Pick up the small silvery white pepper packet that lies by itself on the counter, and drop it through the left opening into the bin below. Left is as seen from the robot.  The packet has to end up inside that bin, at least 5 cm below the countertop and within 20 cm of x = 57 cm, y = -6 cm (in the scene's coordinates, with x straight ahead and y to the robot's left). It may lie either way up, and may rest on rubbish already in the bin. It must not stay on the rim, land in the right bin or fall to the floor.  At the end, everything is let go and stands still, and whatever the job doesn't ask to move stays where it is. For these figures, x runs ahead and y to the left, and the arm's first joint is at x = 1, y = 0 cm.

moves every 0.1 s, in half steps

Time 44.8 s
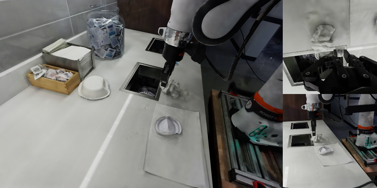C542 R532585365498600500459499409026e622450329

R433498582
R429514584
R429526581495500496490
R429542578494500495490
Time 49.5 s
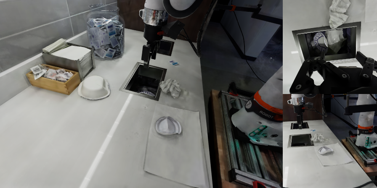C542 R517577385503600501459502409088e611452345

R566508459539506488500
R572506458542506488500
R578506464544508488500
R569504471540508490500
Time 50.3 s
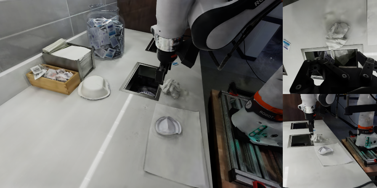C542 R535584372517595526458531415088e617451331

R536504494514504502500
R527506499513504503500
R520506501510502503500
R516510503509502505500
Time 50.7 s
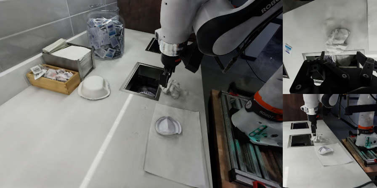C542 R539586370519594528457533416088e618451329

R515510504509502505500
R513512506509502505500
R513512506509502505500
R509510505509500505500
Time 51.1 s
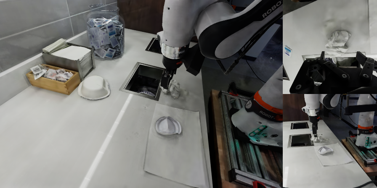C542 R541588370519594528456534417088e618451329

R506506505507500504500
R503502505507500504500
R500500506506500505500
R500500506506500505500
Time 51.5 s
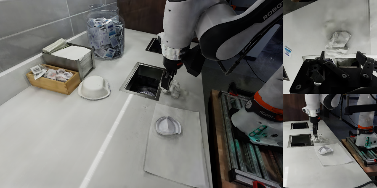C542 R541588370519594528456534417088e618451329

R500500506506500505500
R500500506507500504500
R500500506507500504500
R502500504506502502500
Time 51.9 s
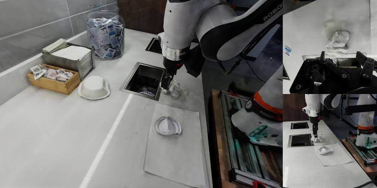C542 R541589370518594529456534417088e618451329

hold
hold
hold
hold
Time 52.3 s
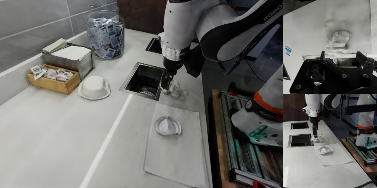C542 R541589371518594530455535418088e618451329

hold
hold
hold
hold
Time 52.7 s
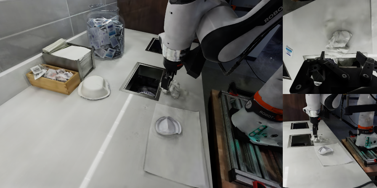C542 R541589371518594530455535418088e618451329

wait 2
R502502504
R502508507
R504510508
R504516508
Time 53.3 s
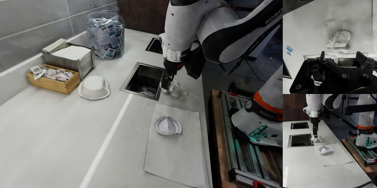C542 R541589371517593532455536418088e618451329

R504520508
R502520510
R501524508
R499526507
